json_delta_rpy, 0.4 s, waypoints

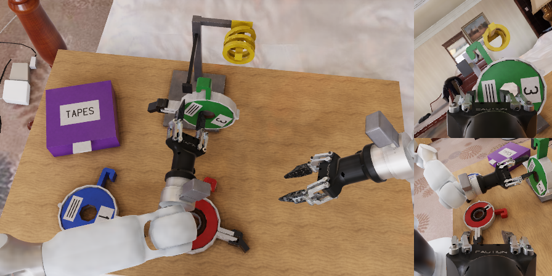R 448 -142 292, -12 71 -69, 94 -14 -31, 60. L 630 85 239, 100 5 -1, 4 -83 -56, 47. Camera 151 -32 1072, 44 7 -90, 17 -99 0

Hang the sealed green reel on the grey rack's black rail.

{"right": {"position": {"x": 0.2, "y": 0.2, "z": 0.5}, "rotation": {"roll": 0.1, "pitch": 0.0, "yaw": 0.0}, "grip": 0.60}, "left": {"position": {"x": 29.6, "y": 5.2, "z": 3.0}, "rotation": {"roll": 0.1, "pitch": -0.5, "yaw": -0.7}, "grip": 0.03}}
